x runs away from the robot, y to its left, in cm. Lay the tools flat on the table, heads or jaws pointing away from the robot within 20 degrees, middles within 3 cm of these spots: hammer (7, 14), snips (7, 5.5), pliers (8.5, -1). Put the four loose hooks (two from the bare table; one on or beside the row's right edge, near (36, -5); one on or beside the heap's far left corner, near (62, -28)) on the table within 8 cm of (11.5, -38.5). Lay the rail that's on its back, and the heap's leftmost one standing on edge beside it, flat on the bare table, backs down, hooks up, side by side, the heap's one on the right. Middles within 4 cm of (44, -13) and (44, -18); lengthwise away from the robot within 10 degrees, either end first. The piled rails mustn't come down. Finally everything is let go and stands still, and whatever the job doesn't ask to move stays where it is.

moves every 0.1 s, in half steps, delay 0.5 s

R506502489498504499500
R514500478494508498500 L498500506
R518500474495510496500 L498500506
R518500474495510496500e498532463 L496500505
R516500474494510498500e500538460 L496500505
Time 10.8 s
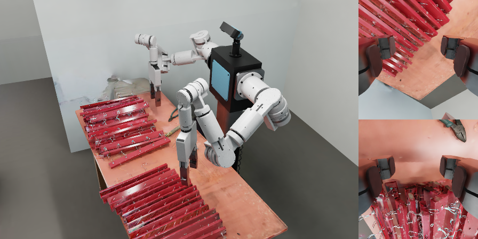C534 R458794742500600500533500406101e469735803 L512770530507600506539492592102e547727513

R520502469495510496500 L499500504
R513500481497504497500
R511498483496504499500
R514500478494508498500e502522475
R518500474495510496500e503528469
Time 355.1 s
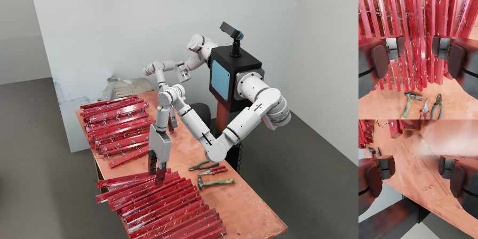C534 R489808679524570433480571567100e502762818 L469783539487599494458500591068e540728521

L500500500500500500506
hold
hold
hold
hold
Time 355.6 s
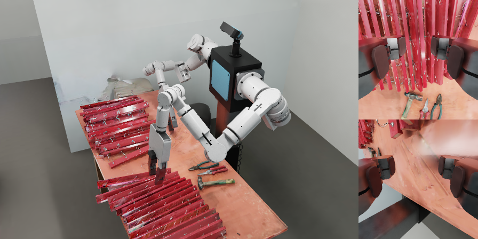C534 R489808679524570433480571567100e502762818 L469783539487599494458500591065e540728521

hold
hold
hold
L500500500500500500505
hold
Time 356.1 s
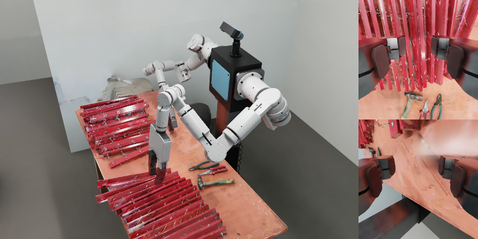C534 R489808679524570433480571567100e502762818 L469783539487599494458500591065e540728521

hold
L500500500500500500506
hold
hold
hold
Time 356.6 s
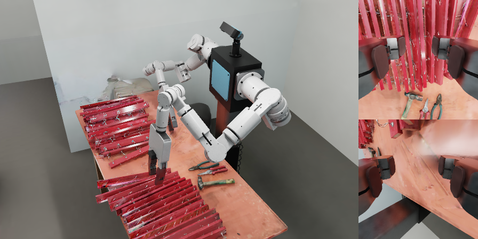C534 R489808679524570433480571567100e502762818 L469783539487599494458500591064e540728521

hold
hold
hold
hold
L500500500500500500506
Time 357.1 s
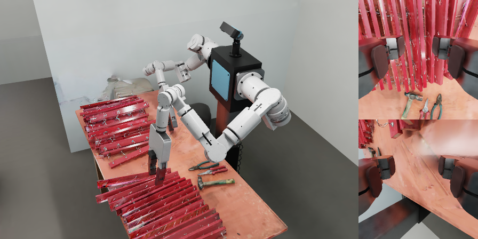C534 R489808679524570433480571567100e502762818 L469783539487599494458500591065e540728521

hold
hold
L500500500500500500506
hold
hold
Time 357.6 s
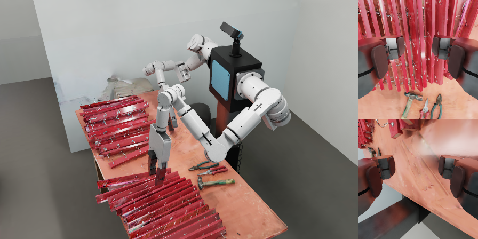C534 R489808679524570433480571567100e502762818 L469783539487599494458500591067e540728521

hold
hold
hold
hold
hold
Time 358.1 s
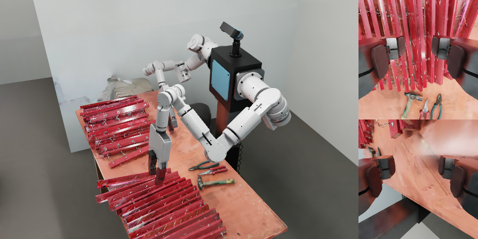C534 R489808679524570433480571567100e502762818 L469783539487599494458500591067e540728521

L500500500500500500506
hold
hold
L500500500500500500505
hold
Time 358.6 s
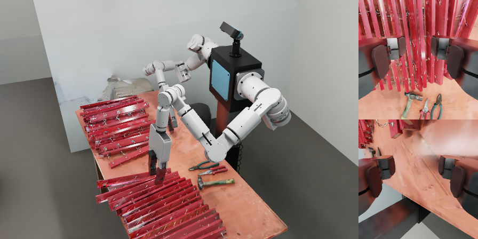C534 R489808679524570433480571567100e502762818 L469783539487599494458500591065e540728521

hold
hold
hold
hold
hold
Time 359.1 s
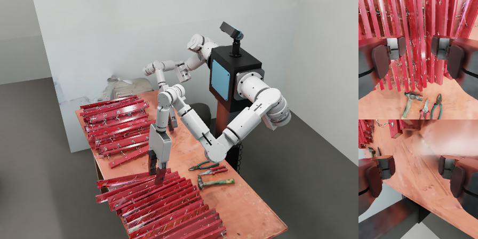C534 R489808679524570433480571567100e502762818 L469783539487599494458500591064e540728521

hold
L500500500500500500506
hold
hold
L500500500500500500506
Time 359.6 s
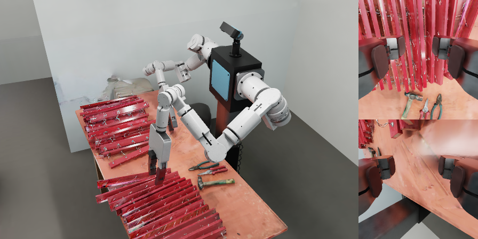C534 R489808679524570433480571567100e502762818 L469783539487599494458500591064e540728521

hold
hold
hold
hold
hold
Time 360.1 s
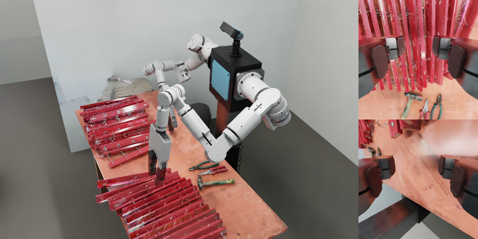C534 R489808679524570433480571567100e502762818 L469783539487599494458500591066e540728521

hold
hold
L500500500500500500505
hold
hold
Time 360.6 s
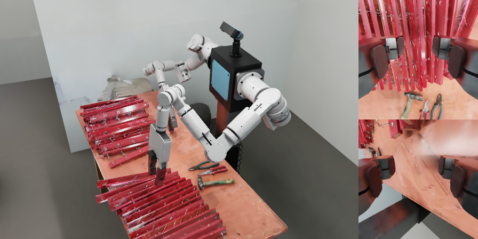C534 R489808679524570433480571567100e502762818 L469783539487599494458500591067e540728521

L500500500500500500505
hold
hold
hold
hold
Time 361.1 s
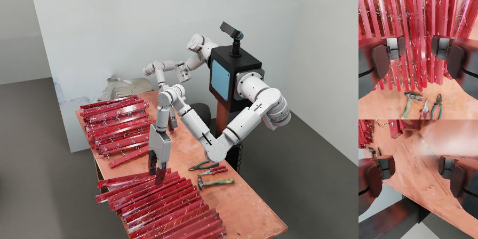C534 R489808679524570433480571567100e502762818 L469783539487599494458500591066e540728521

hold
hold
hold
L500500500500500500506
hold
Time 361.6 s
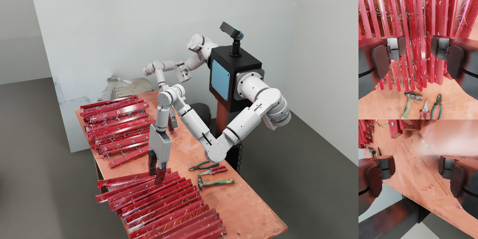C534 R489808679524570433480571567100e502762818 L469783539487599494458500591065e540728521

hold
L500500500500500500505
hold
hold
hold
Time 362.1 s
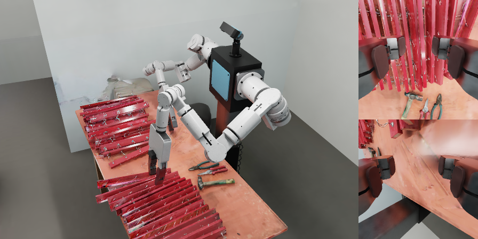C534 R489808679524570433480571567100e502762818 L469783539487599494458500591064e540728521

hold
L500500500500500500505
hold
hold
L500500500500500500506
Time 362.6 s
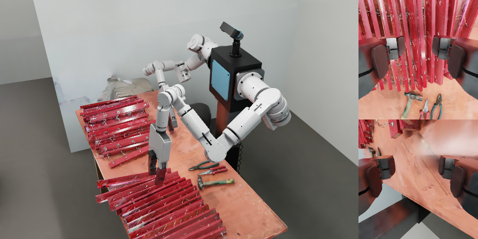C534 R489808679524570433480571567100e502762818 L469783539487599494458500591064e540728521

hold
hold
R508474471504506501493 L455500496497500508496
R516448444508512503493 L411500493493500512492
R519460413507512505496 L397500491493500514496
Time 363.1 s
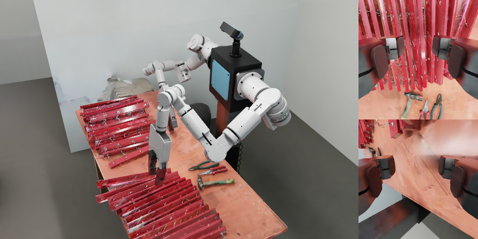C534 R489808679524570433480571567100e502762817 L469783539487599494458500591067e540728521

R519488394507512505492 L397500491492498516494
R524500387508510503505 L397500491492498516495e478494532
R528500387508510503494 L396500492493500514500e476494538
R522502387507512505500e461512354 L398506495493500514500
R518502385507512505492e474508348 L398508493492498516492
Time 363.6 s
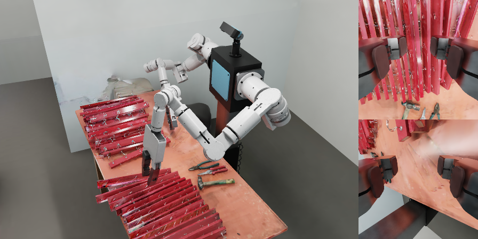C534 R491802672519573434485568572084e495761810 L458784538481598491458500591055e538726523

R508500390506516502485 L400518489493498514494
R492498399506520502500 L400524487493500512507
R479498418504526501496 L404530484493500512493
R471496432500532500500 L405536485494498511500e481500548
R464498440498536499509e520504426 L408542484494498511500e478494554
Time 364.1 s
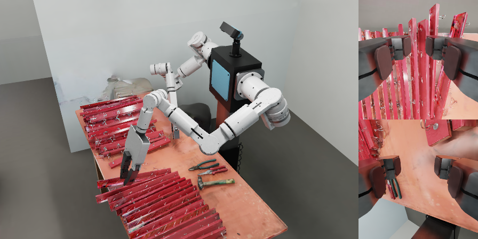C534 R495803644508578438494562578074e481763779 L430784535467593484457500590034e533724531

R456498444499536502500e523504423 L409544488496498511495
R454498445500534500496 L409544486494500511496
R452498444500534500495 L407540486493500512500
R448498445500536500500 L448522492495498507500
R450496444500536500500 L490504498e493478521
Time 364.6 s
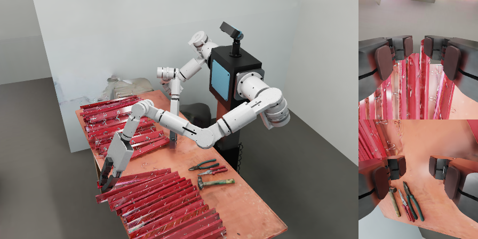C534 R489803622493580441514560579057e479761751 L403792531456587478456500590026e528721541

R449498446500536500493e494446428 L500498500500500500505
R449498446499536502492e492436429
R435504445501536504500
R437512439499536502495
R438520437499536502495
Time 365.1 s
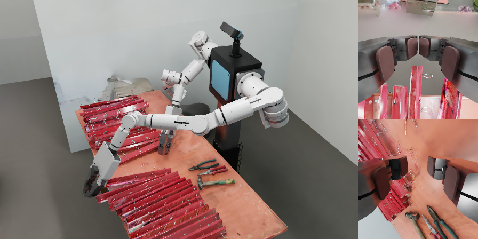C534 R475804608473580447541559569051e483758731 L384801528449582474455500589017e522713555

R436524436499536502500e475340423
R458510464499520502500
R455488501503506510500
R496498501
hold
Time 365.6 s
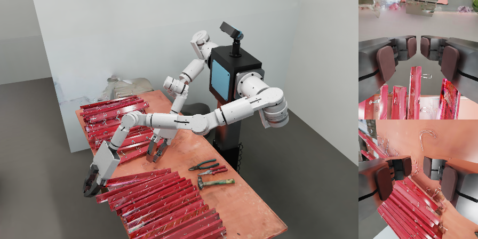C534 R458807594456580459562560551036e486746713 L383800528449582474456500590020e522713554

hold
hold
hold
hold
hold
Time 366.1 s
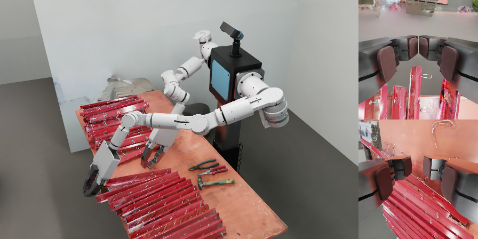C534 R452808586451579464567561543035e483727704 L383800528449582474456500590018e522713554

hold
hold
hold
hold
hold
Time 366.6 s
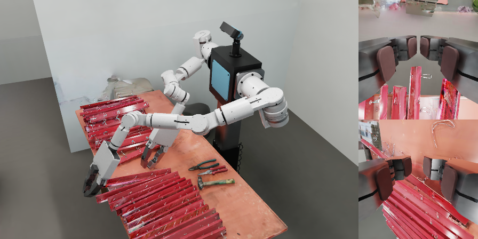C534 R452808586451579464567561543035e483727704 L383800528449582474456500590021e522713554

hold
hold
hold
hold
hold
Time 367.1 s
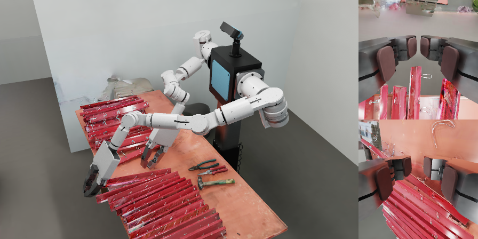C534 R452808586451579464567561543035e483727704 L383800528449582474456500590019e522713554

hold
hold
hold
hold
hold
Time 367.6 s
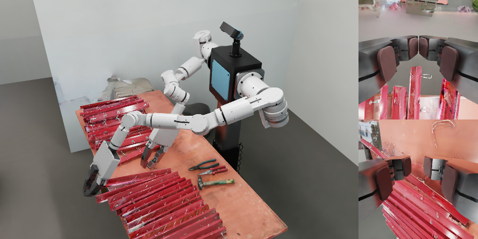C534 R452808586451579464567561543035e483727704 L383800528449582474456500590019e522713554

hold
hold
hold
hold
hold
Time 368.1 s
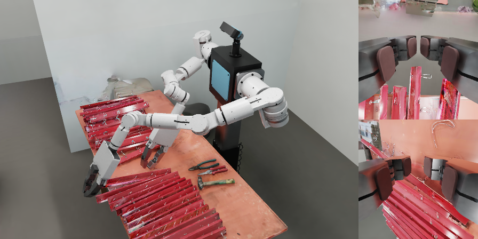C534 R452808586451579464567561543035e483727704 L383800528449582474456500590021e522713554

hold
hold
hold
hold
hold
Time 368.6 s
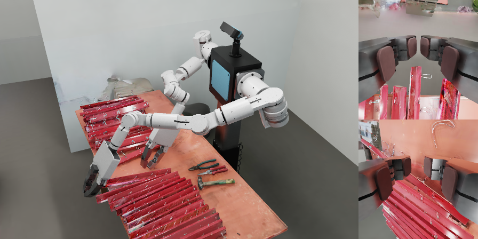C534 R452808586451579464567561543035e483727704 L383800528449582474456500590019e522713554

hold
hold
hold
hold
hold
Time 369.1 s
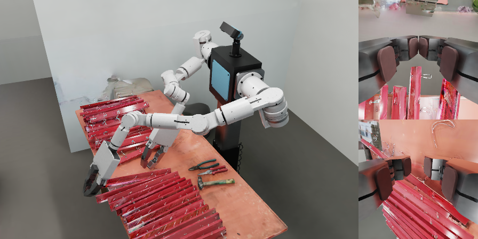C534 R452808586451579464567561543035e483727704 L383800528449582474456500590019e522713554

hold
hold
hold
hold
hold
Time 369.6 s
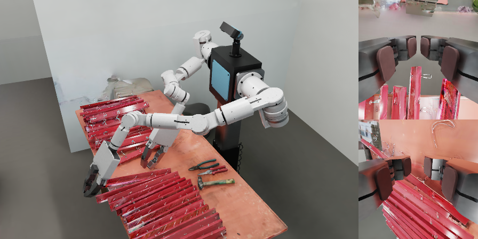C534 R452808586451579464567561543035e483727704 L383800528449582474456500590021e522713554

hold
hold
hold
hold
hold
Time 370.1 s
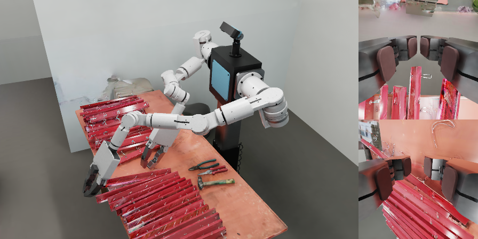C534 R452808586451579464567561543036e483727704 L383800528449582474456500590019e522713554

hold
hold
hold
hold
hold
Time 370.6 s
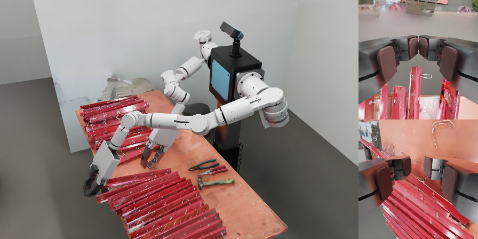C534 R452808586451579464567561543036e483727704 L383800528449582474456500590019e522713554

hold
hold
hold
hold
hold
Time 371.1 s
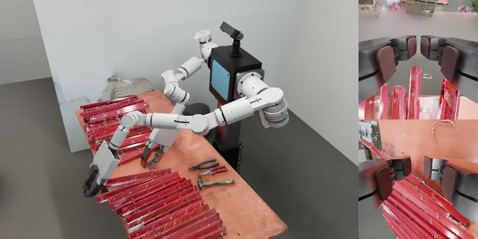C534 R452808586451579464567561543036e483727704 L383800528449582474456500590021e522713554

hold
hold
hold
hold
hold
